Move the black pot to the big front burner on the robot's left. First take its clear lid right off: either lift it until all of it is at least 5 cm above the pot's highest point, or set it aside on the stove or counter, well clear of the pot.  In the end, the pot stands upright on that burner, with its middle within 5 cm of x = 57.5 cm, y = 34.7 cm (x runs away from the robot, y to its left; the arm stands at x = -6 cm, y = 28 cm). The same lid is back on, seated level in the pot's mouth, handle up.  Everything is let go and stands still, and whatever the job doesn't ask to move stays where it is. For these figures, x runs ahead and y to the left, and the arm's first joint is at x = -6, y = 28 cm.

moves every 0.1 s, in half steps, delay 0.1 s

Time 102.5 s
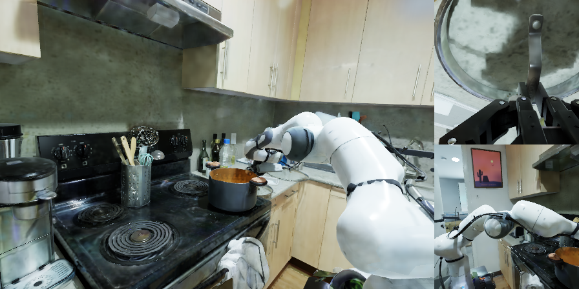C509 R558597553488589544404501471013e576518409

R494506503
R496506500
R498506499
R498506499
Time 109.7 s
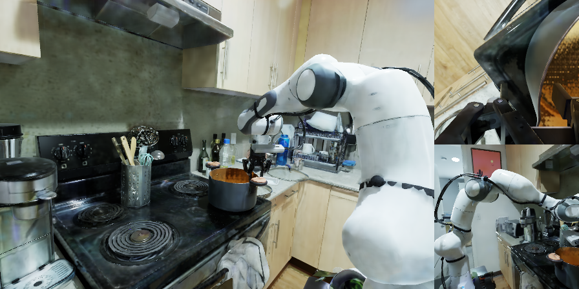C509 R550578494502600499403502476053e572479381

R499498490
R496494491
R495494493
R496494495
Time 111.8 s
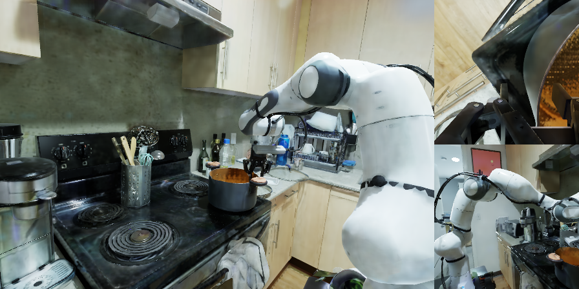C509 R550579492500600500403500475053e573478379

hold
hold
hold
hold
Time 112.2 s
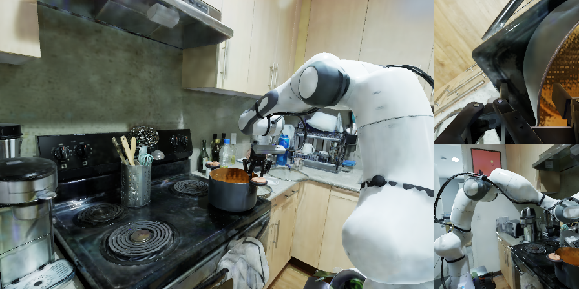C509 R549578493500600500403500475053e572478379

hold
R501500498498500499460
R501498498498500499460
R501498498498500499460
R502498496498500499460
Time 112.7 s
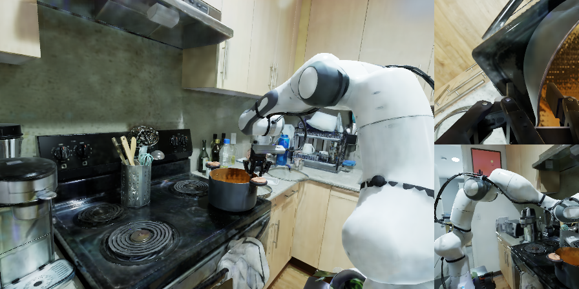C509 R549578493500600500403500475035e572478380

R502500496498500499470
R501500494498500499480
R503500495498500499490
R505500496
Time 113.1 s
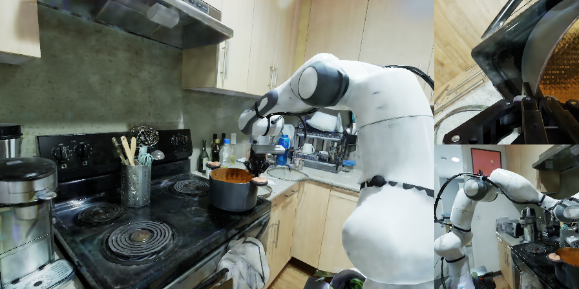C509 R549578493500600500403500475005e572478380

R505500496498500499495
R504500497498500499495
R504500497
hold
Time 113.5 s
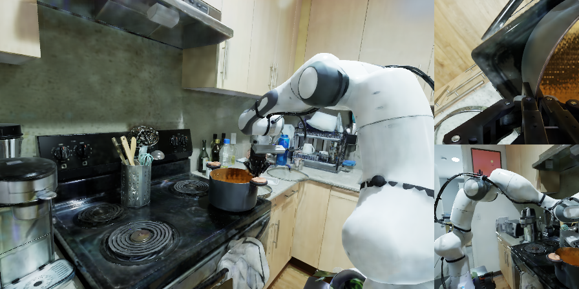C509 R549578493500600499403500475005e572478380

hold
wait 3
R503490499
R502480501
R499454497
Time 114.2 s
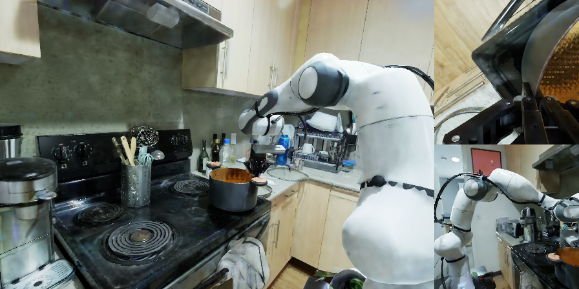C509 R549578492500600499403500475005e572478380

R496430498
R477414479
R459402458
R432408425506500501495
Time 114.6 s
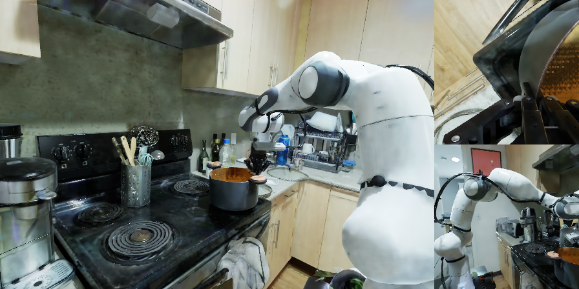C509 R549575491501600496403500475005e572478379

R407418398508502502495
R395434375508502502495
R392448362507502504495
R398456361510500503495
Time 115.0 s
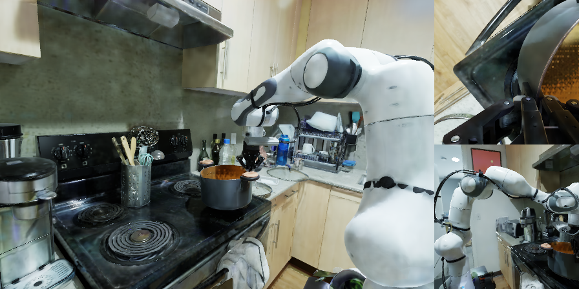C509 R538570479502600495403501475006e571473371

R404460366512502504495
R406460375513502505495
R406460379515502506495
R402460383517502507495
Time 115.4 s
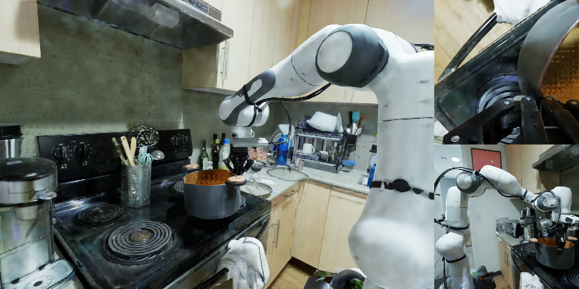C509 R523569460503600492403501474006e571468361

R400460387517502507495
R392460392516502509495
R389460399516502509495
R382462407516502509495
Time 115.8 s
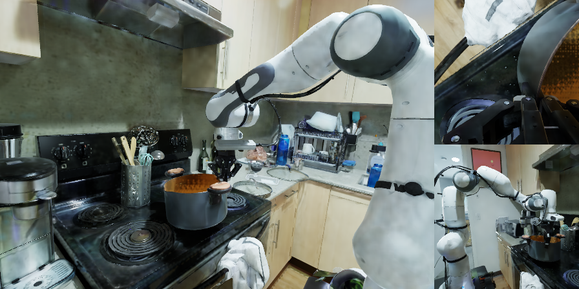C509 R509570442504600493403502474006e571466353

R378462414515502510495
R373464420515504510495
R367464426515504510495
R370476434515504510495
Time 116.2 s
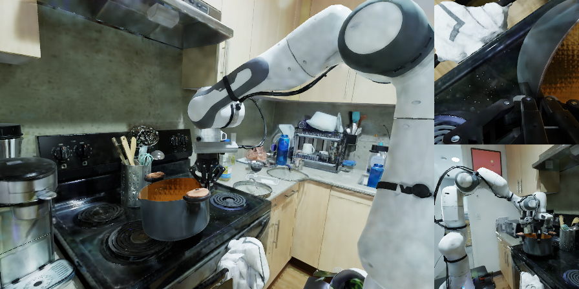C509 R493570427505600493403503474006e569465349

R371488444512502511495
R394508465512502511495
R412522487512502511495
R438522505512502511495
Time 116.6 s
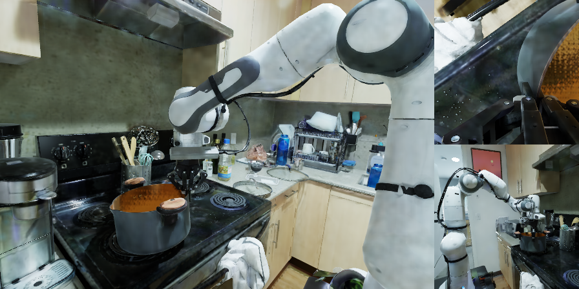C509 R479573415505600495403503474005e565466349

R456520515510504510495
R467516514510504507496
R473514513510502507496
R476508510508502507496
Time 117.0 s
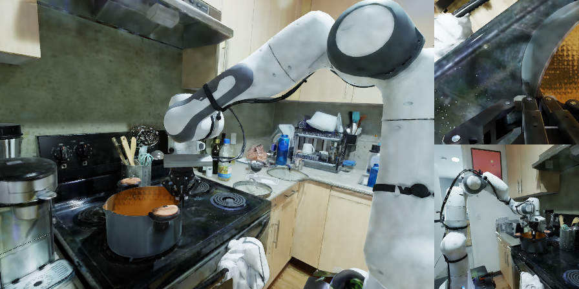C509 R475577415503600496403502474004e563467351

R480506507509502505496
R481504506509502505496
R483504507509502505496
R483504507509502505496
R483504507509502505496
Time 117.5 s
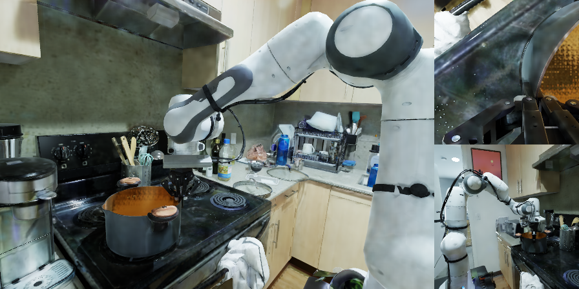C509 R474578416502600496403501474004e563467352

R485504503507502504496
R490500501505502503496
R494500499
hold
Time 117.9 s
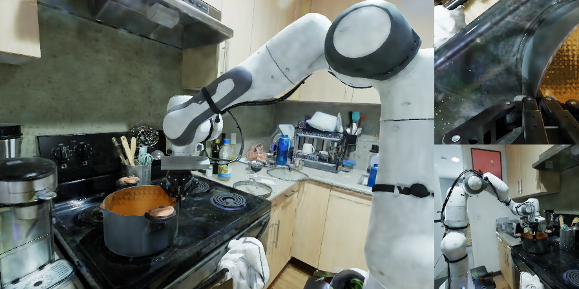C509 R472578417501600499403500475004e562467352

hold
hold
hold
hold
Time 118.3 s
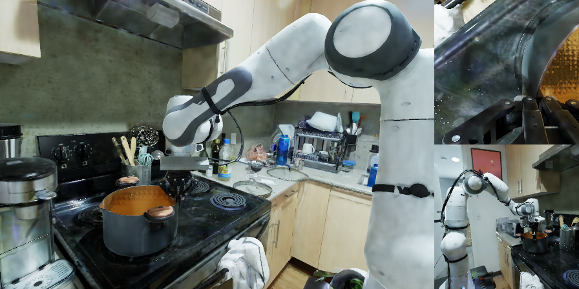C509 R472578417500600500403500475004e562467352

hold
R504500497500500500522
R504500497500500500522
R504500497500500500521
R506498497498500499511
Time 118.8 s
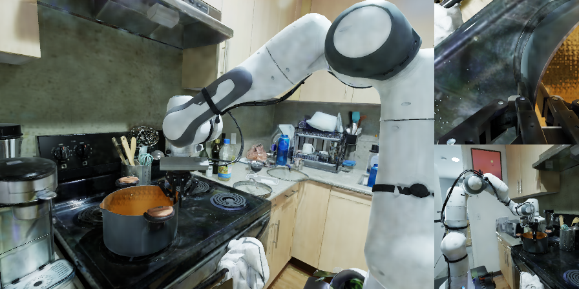C509 R471578417500600500403500476020e562467352

R505498498
R505496498
R505496498
R505496498
R505498498
R505498498
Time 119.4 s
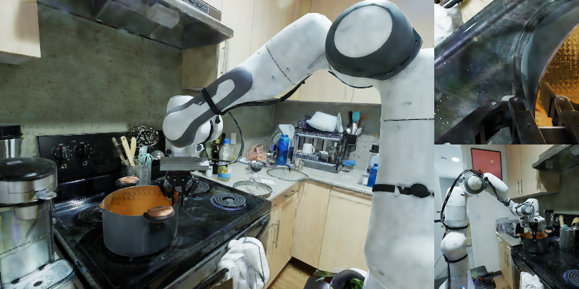C509 R472578417500600500403500476027e562467352

R505500498
R503500499
R503486499
R503474499
R500436500498500499506
R497404501498498499506
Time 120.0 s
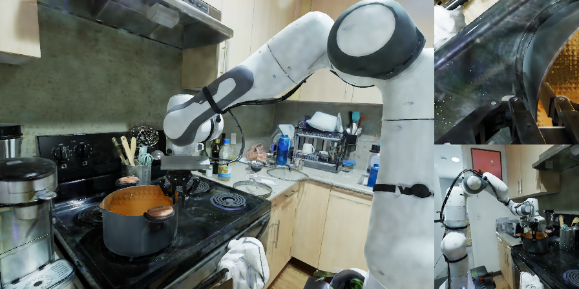C509 R473577416501600500403501476027e563467351

R498378508499498502510
R501368512499498502505
R523388542500498504507
R545414572
